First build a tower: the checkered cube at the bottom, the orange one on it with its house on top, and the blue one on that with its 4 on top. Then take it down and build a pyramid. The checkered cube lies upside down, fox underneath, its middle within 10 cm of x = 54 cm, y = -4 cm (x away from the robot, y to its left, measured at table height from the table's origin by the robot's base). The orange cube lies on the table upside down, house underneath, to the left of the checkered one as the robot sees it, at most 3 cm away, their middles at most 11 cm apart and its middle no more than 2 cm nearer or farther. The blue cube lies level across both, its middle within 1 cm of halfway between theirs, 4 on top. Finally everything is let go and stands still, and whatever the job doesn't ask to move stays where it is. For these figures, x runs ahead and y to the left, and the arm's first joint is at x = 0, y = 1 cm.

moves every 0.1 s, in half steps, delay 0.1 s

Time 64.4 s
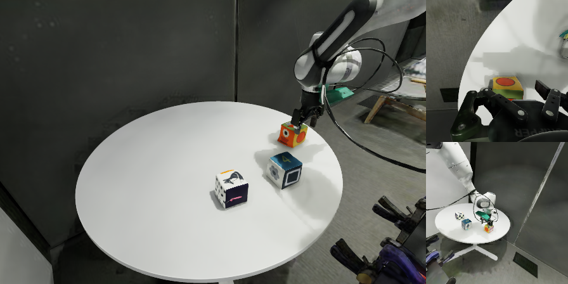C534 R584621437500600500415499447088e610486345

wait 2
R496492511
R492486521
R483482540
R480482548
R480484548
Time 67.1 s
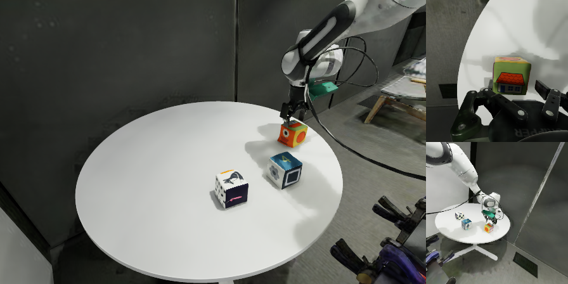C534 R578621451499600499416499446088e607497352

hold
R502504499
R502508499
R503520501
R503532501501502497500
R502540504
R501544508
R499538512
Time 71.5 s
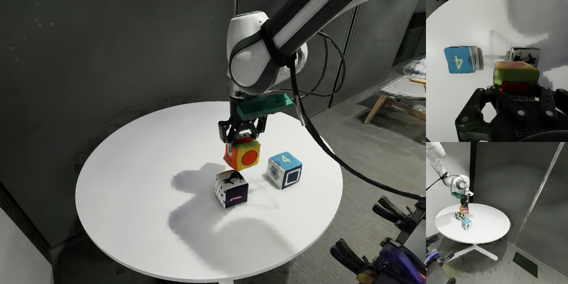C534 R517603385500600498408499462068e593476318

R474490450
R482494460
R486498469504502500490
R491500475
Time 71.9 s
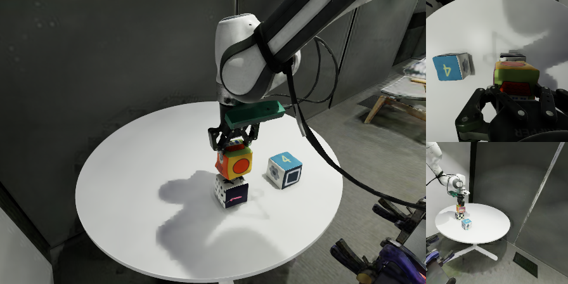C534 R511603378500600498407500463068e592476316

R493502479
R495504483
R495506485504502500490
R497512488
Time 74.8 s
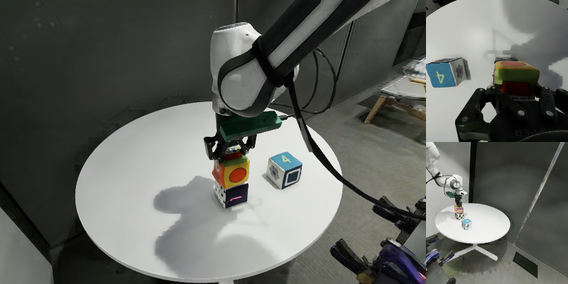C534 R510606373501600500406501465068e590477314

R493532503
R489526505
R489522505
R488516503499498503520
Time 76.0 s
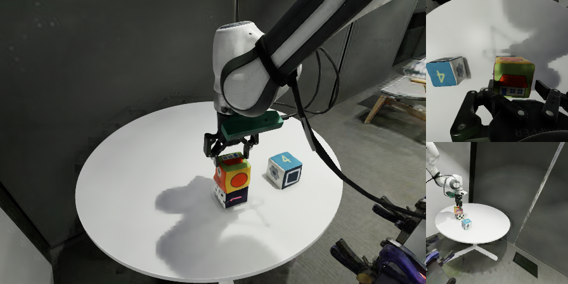C534 R511603375499600502406499465088e592475314

R582460523497494497500
R588470527497492497500
R596476530497492497500
R575482521497494497500
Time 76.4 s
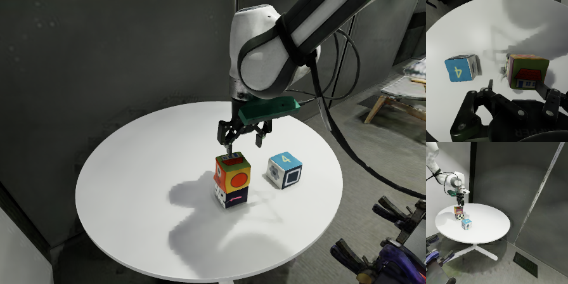C534 R521599379499600501407500464088e598471313

R575486521497494497500
R577490525497494499500
R583492529497492499500
R585510534498492501500
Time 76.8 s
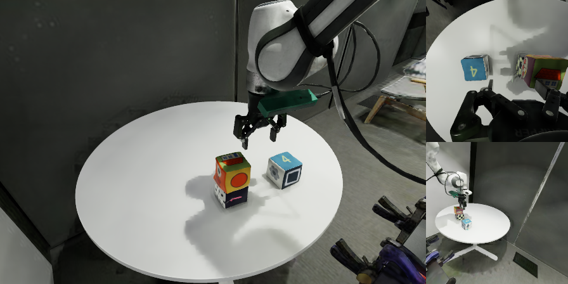C534 R533598384501600500407501463088e603468314

R583528533498492501500
R572538529501494502500
R562554527499494503500
R553564525499494503500
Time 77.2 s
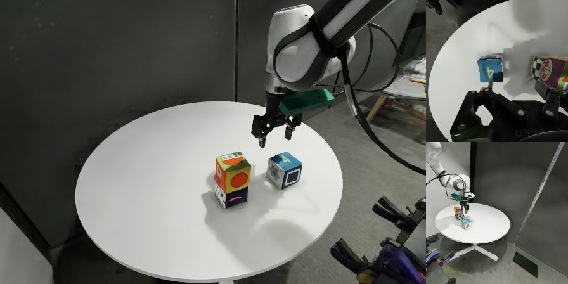C534 R545602389501600500408501461088e606468316

R544570526499494503500
R530562524
R520558522
R511550519
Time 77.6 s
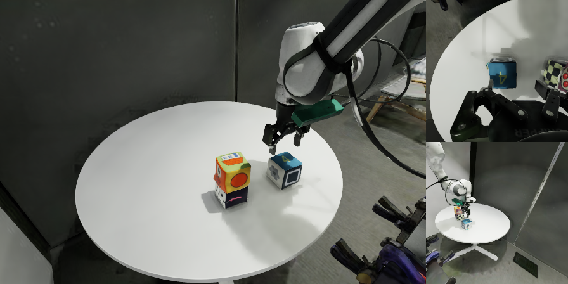C534 R552610391502600501409502459088e605469319

R507544516
R505540515
R501536513498496505500
R500530511498496505500
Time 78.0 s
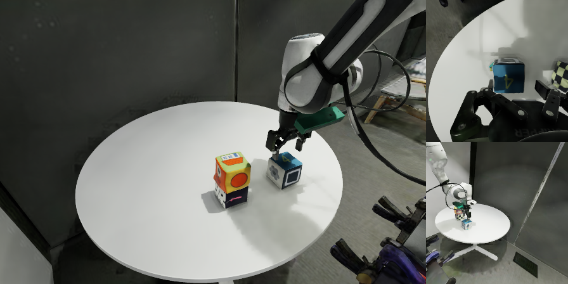C534 R555616393502600501409502459088e603472321

R498524510498498505500
R495524509
R492524508
R492528506
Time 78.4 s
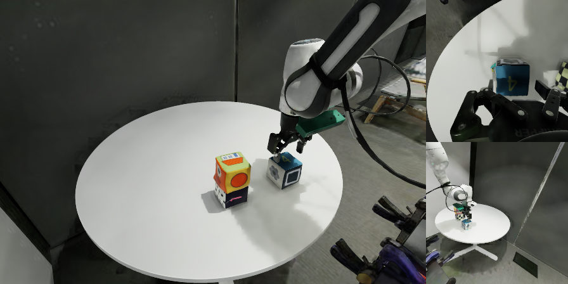C534 R556619393502600501409502458088e602473323

R492524506
R490520507
R490514507
R488510507
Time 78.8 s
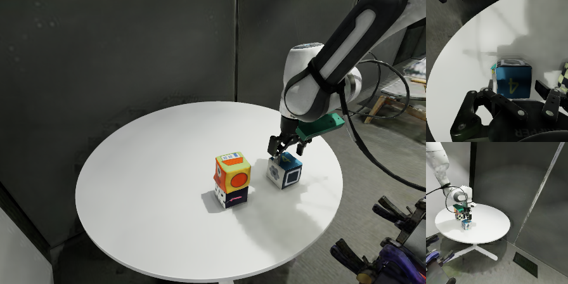C534 R556621393502600501409502458088e601474324

R488508507
R488508507
R490508507
R492506508
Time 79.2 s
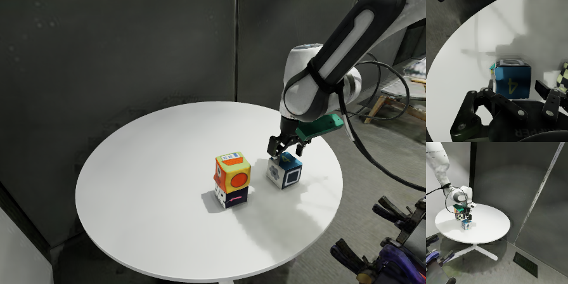C534 R556621393500600500409500458088e601474324

R493504505
R495502504
hold
hold
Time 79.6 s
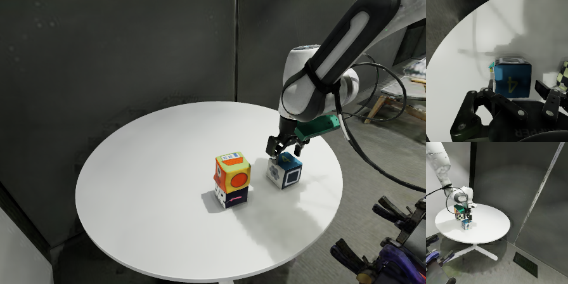C534 R555622394500600500409500458088e601475325

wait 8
R501502497
R502508499
R502518499
R503530501
R501538502
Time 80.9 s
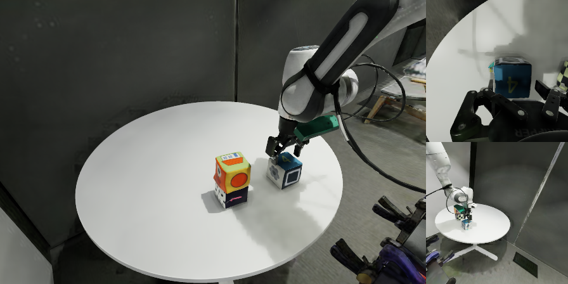C534 R555623394500600500409500458088e600476326

R499544507
R495540509
R493532510501498502500
R493520510
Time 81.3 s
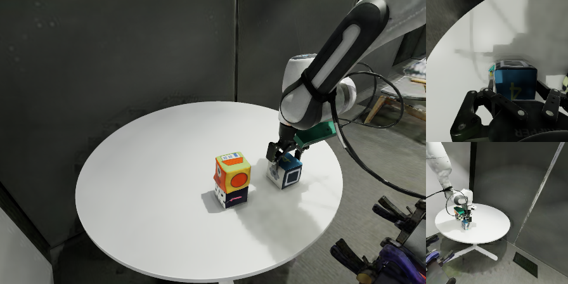C534 R556627394501600499409500458088e599478327

R493512510
R495506509503498501460
R494502507503498501460
R493494505503498501460
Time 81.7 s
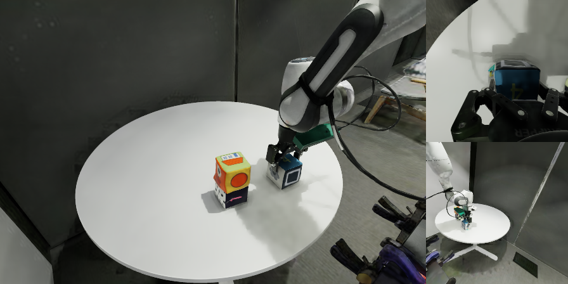C534 R556629394500600499409500458080e598479329

R495486504501498502460
R488464499500488500460
R482442495500480500460
R474416485500466500460
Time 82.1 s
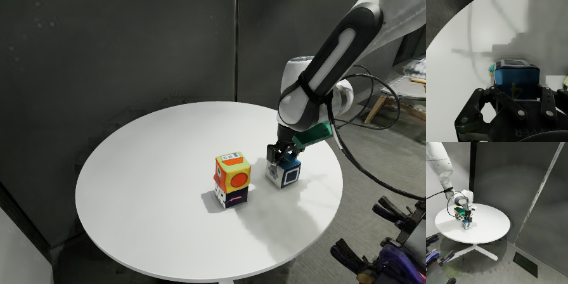C534 R554627395499600500411499454071e599478328

R468398477499454498490
R467388471498446496490
R467386469498444496490
R468388468500442496490
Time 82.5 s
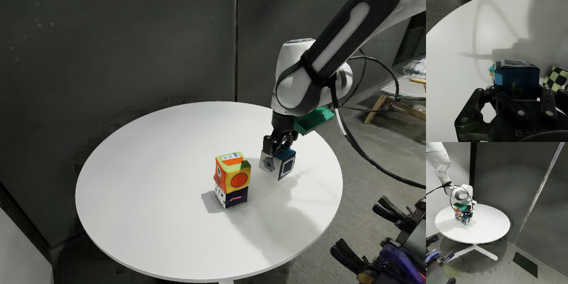C534 R547614393498600500424498435071e603473323

R471392469500442496490
R472396471500442496490
R473396473500442496490
R473398475502442495490
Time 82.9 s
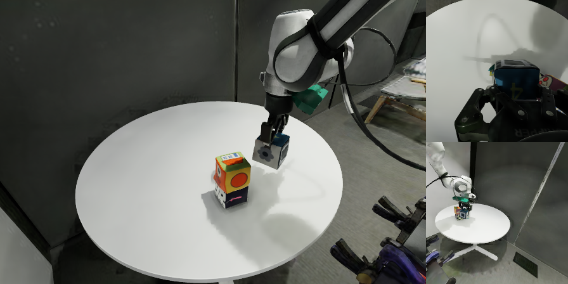C534 R540599390497600499446498416071e608468318

R474398476502440495490
R472400475502440495490
R470402476502442495490
R462418473502442495490
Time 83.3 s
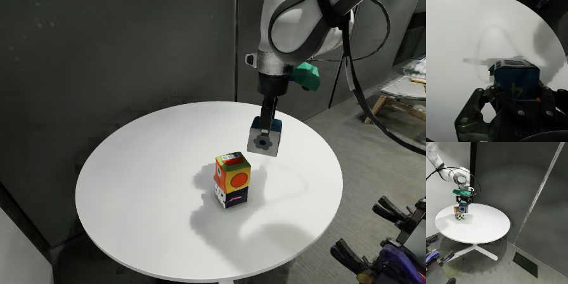C534 R533586386497600499473498404071e611465314

R452436471504442494490
R442466467503442492490
R432490465503442492490
R450502476503458492490
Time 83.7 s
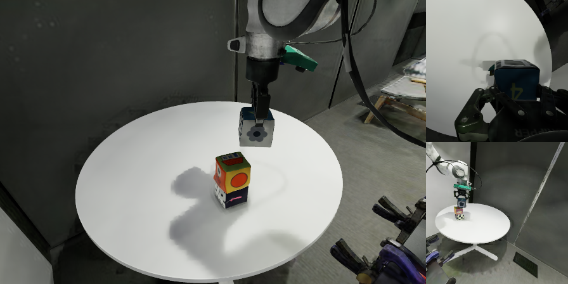C534 R524578381497600499502499400071e610464312

R451516482503462492490
R455520487503466492490
R454520490501466493490
R466514493502474495490
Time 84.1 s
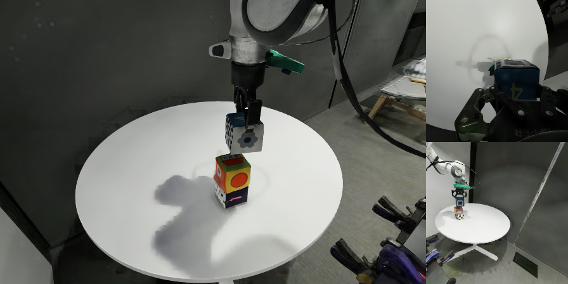C534 R516580376497600499520499402071e607466313

R472516497502480495490
R479516498504482494490
R482516499504484494490
R482516499504486494490
